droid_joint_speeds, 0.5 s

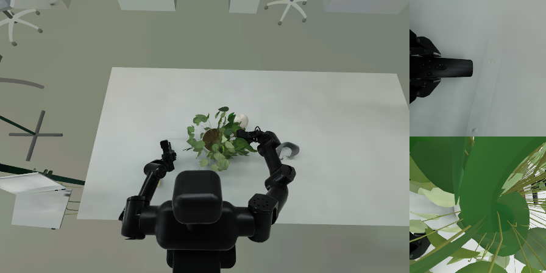R joints -34 -36 51 -49 -5 -11 64, 475 -231 83, 3 62 -79, 100 -4 1, 79. L joints 9 20 -15 -102 55 43 49, 406 221 48, 53 14 -84, 25 -97 0, 37. Camera 41 -24 1403, 34 0 -94, 1 -100 0

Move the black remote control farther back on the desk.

[0.00, 0.00, 0.00, 0.00, 0.00, 0.00, 0.00, 0.25, -0.87, 0.04, -0.26, 0.87, -0.18, 0.16, -0.65, 1.00]
